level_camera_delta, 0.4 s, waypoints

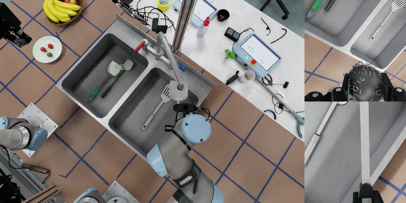R 115 714 -2, 0 100 -1, 100 0 -6, 21. L -410 427 272, 42 85 -32, 91 -41 7, 40. Camera 976, -1 98 18, 100 1 0

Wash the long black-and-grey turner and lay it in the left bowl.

R500500500500500500480 L626557497493498520460
